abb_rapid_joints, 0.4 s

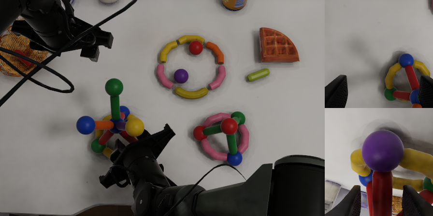R joints 77 122 -58 -93 39 -62, 216 81 54, 68 30 -67, -59 77 -25, 36. L joints -22 98 -80 -3 68 -11, 334 168 203, 11 -9 -99, -18 -98 7, 63. Camera -2 4 805, 36 1 -93, 2 -100 -1
T_ROB_R: MoveAbsJ [77.2,122.5,-57.8,-92.9,38.6,-62.3], vmax, fine, tool0;
T_ROB_R: g_MoveTo 36.4;
T_ROB_L: MoveAbsJ [-22.1,98.1,-80.3,-2.7,67.8,-11.3], vmax, fine, tool0;
T_ROB_L: g_MoveTo 63.2;

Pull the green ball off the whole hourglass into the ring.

T_ROB_R: MoveAbsJ [76.7,123.6,-58.3,-94.4,38.5,-60.8], vmax, fine, tool0;
T_ROB_R: g_MoveTo 37.2;
T_ROB_L: MoveAbsJ [-32.1,91.8,-75.7,-0.3,66.9,-5.1], vmax, fine, tool0;
T_ROB_L: g_MoveTo 63.6;
